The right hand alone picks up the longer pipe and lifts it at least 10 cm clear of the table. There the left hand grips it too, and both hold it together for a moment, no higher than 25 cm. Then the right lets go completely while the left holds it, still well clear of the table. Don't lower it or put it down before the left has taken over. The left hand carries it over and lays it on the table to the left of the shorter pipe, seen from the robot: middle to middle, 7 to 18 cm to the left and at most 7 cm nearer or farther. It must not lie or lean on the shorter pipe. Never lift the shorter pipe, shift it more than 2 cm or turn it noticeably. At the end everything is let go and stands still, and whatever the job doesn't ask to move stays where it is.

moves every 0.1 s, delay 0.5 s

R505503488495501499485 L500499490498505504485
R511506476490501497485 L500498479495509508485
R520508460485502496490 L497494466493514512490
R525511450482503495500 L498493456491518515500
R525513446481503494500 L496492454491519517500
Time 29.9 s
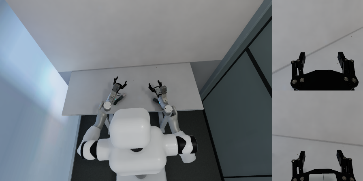C559 R533761427466497594594498534072e580764286 L470759434539496592590524463072e414763297

R525514446480503494500 L497492454491520517500
R525516447480503494500 L496493454491520517500
R525518448480503494500 L495491455492519517500
R522523457482502495500 L496491460493517516500
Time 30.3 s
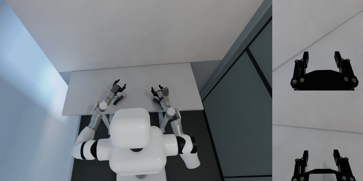C559 R538765415468515594595499533058e585761277 L472758423553510584579529446058e404758294

R519526467485501496500 L497492466494515514500
R511517483492500498500 L498494482497509508500
R505505495e528481504 L499497495500503502500
Re525485506
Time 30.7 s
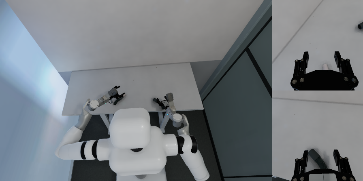C559 R548772394474545586596500529058e591753261 L472757403570536562552534421058e388745292

R500502498
R499501499
R500501499
hold
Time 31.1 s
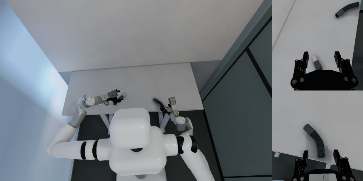C559 R555780383477559577596501527058e594747255 L471754392573550546532534412058e381735294

hold
hold
hold
hold
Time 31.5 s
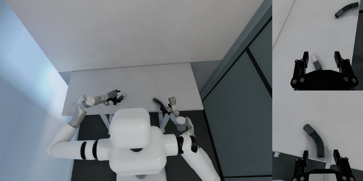C559 R555780383478560577596500528058e599744257 L471754392573550546532534412058e381735294

R499510505498500500500
R498520510497499499500
R498528513496499499500
R498532514496499498500
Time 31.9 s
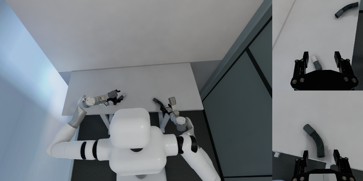C559 R555780383478560577596500528058e599744257 L471754392573550546532534412058e381735294

R498528513
R498522511
R499514507
R498509503
R499503502
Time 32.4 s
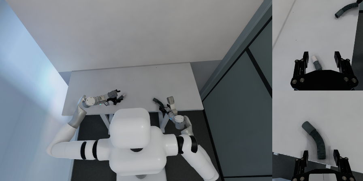C559 R554789386477563574596501529058e600747262 L471754392573550546532534412058e381735294

hold
hold
hold
hold
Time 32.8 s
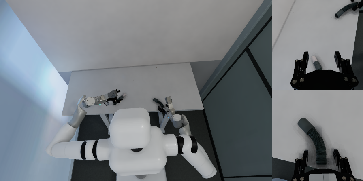C559 R553797389478565573596500529058e599750267 L471754392573550546532534412058e381735294

R500501501500500500460
R500501500500500500460
R500500500500500501460
R500500500500500501472
R501500500500500500477
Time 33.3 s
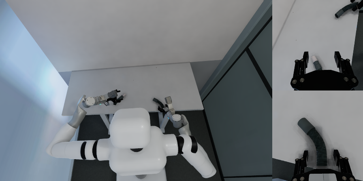C559 R553797390478565573596500529058e599750267 L471754392573550546532534412058e381735294

R501500500500500500477
R501500500500500500477
R497486500
R494473501
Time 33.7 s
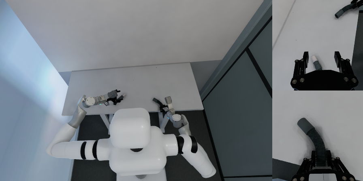C559 R553797390477564573596500529024e599750267 L471754392573550546532534412058e381735294

R479458506504493499490
R467452508507486498490
R456457509509480497490
R452465509510477496490
R450471509510475495490
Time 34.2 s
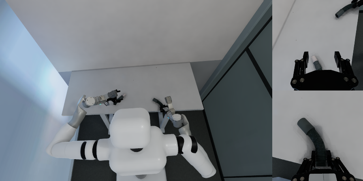C559 R552795389477565572596501529024e599750268 L471754392573550546532534412058e381735294

R449474509510475495490
R448478509510476495490
R447479509510476495490
R452482509509478496490
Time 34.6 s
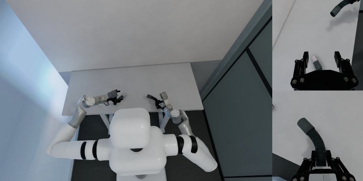C559 R538778392464559572587495549024e603749277 L471754392573550546532534412058e381735294

R458485509509481496490
R470490506506487497490
R479493504504491499490
R490497503502495499490
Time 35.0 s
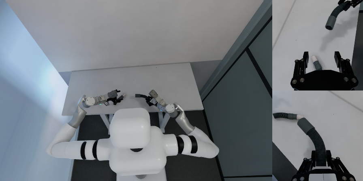C559 R516768394443553563564481574024e608746294 L471754392573550546532534412058e381735294

R497499501
hold
hold
hold
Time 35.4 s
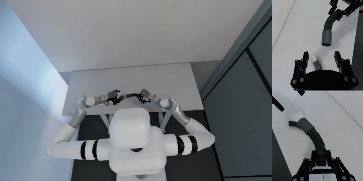C559 R501763396431549553544471585024e606745309 L471754392573550546532534412058e381735294

L509504501499502502500
L518508501498504503500
L527511503497505503500
L529513505498505503500
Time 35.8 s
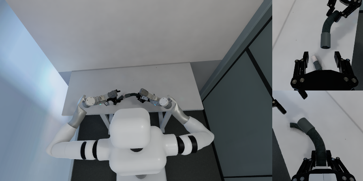C559 R499762397430549551542470586024e606745311 L471754392573550546532534412058e382735294

L526510505499504501500
L520508505
L513506504
L509504502
L504502501
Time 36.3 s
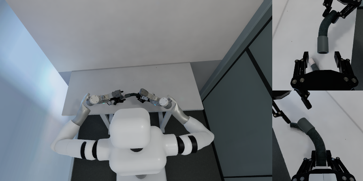C559 R499762397430549551541470586024e606745312 L477759393572555541527533409058e385738300

hold
hold
hold
L501500500500500500460
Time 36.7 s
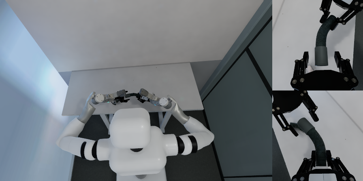C559 R499762397430549551541470586024e606745312 L484762395573556539524533409058e389742306

L501499500500500500460
L501500500500500500460
L501500500500500500472
L501500499500500500473
L500500499500500500473
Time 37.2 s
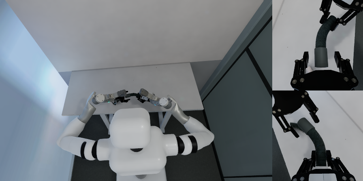C559 R499762397430549551541470586024e606745312 L485762395573556539524532409052e390742306

hold
hold
hold
hold
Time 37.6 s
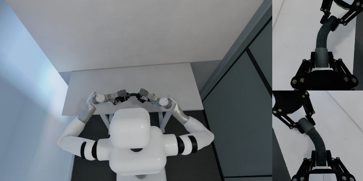C559 R499762397430549551541470586024e606745312 L485762396573556539524533409028e390742306

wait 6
R500500500500500500535
R500500500500500500535
R500500500500500500530
R500500500500500500511
hold
hold
hold
hold
R507496495
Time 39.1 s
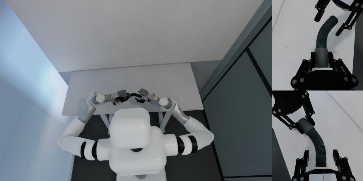C559 R499762397430549551541470586056e606745311 L485762395573556539524533409028e390742306

R514492489
R525489482 L487500502498496499490
R531488477 L474500503496492499490
R531493477 L456503505494487499490
R528497479 L446506505492484497490
R521500484 L440511505491482498490
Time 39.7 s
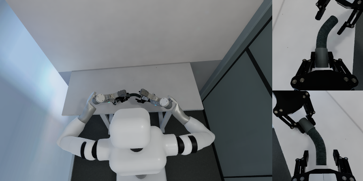C559 R501761395430549551541470586057e608743310 L485762395573556539524533409028e389742305

R515501490 L440515504491482498490
R508501495 L442520504491482498490
R503501498 L443525505490482498490
L447531504490482498490
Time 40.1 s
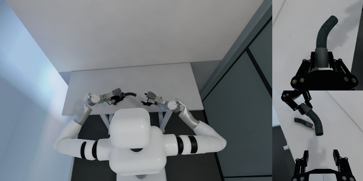C559 R512757387429549551541470586057e617735300 L472762396569556545537525411028e386739300

L449534504491481498490
L459539501493486498490
L467541501495490498490
L478539501497494499490
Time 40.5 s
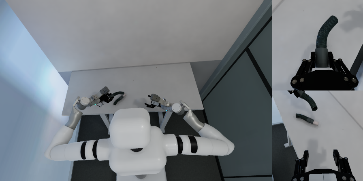C559 R517757384430549551541470586057e621728294 L449768398559560554560512421028e381735288

L487534500
L495526499
L498520499
L501511500
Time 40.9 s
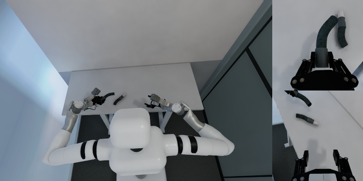C559 R517757384430549551541470586057e621728294 L430782399549564559576502435028e380735282

L502506500
L502502500
hold
hold
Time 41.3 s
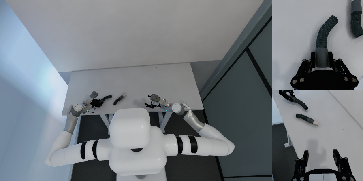C559 R517757384430549551541470586057e621728294 L425794399547565560578501438028e382737282

hold
L501500501500500499531
L500500500500500499531
L500500500500500500526
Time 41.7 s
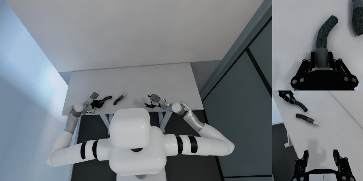C559 R517757384430549551541470586057e621728294 L425797399547565560578501438028e383738282

L500500500500500500508
hold
hold
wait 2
L497486497
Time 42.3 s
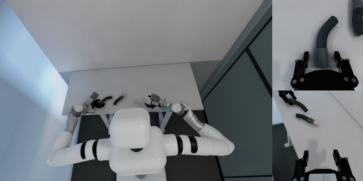C559 R517757384430549551541470586057e621728294 L425797399547565560578500438057e383738282

L495472494
L493460493
L493456492
L494465494
L496476496
L499490497
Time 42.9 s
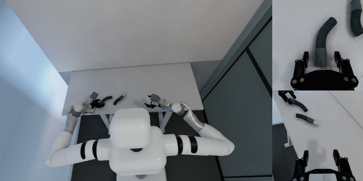C559 R517757384430549551541470586057e621728294 L425793399548565560578499438057e382737281

L500496499
hold
hold
hold
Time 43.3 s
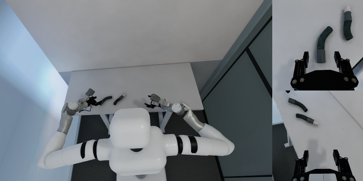C559 R517757384430549551541470586057e621728294 L423778396547565560578500438057e378729278

hold
hold
hold
hold
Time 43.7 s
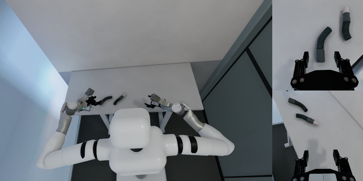C559 R517757384430549551541470586057e621728294 L422776396547565560578500438057e377728277

hold
hold
hold
hold
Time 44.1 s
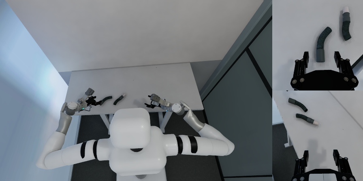C559 R517757384430549551541470586057e621728294 L422776396547565560578500438057e377728277

hold
hold
hold
hold
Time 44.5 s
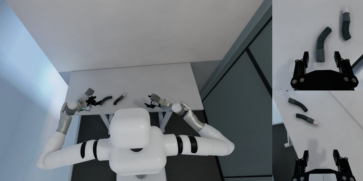C559 R517757384430549551541470586057e621728294 L422776396547565560578500438057e377728277

done
